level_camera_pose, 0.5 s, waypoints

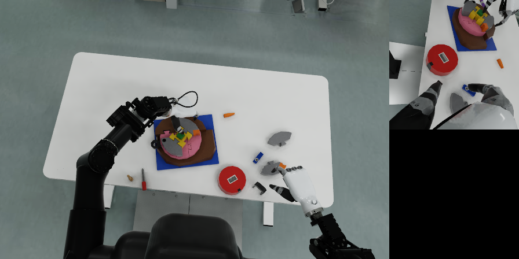R 279 1046 208, -62 72 32, 9 -34 94, 39, tips 15 123 189, 17 179 205, -4 127 155, -24 136 149, -45 144 144. L -13 1137 435, 24 90 -37, 64 14 75, 67, tips 1 92 201, 1 188 213, 23 124 157, 41 135 149, 59 146 140. Camera 1223, 2 94 34, 100 -2 0
R570761302438572532509466594039t500500500i500500500m500500500r500500500l500500500 L497784359524590463564514575067t500500500i500500500m500500500r500500500l500500500

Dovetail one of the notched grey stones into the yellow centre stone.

R570761302438572532509466594041 L496780358524590463564514575071t501501500
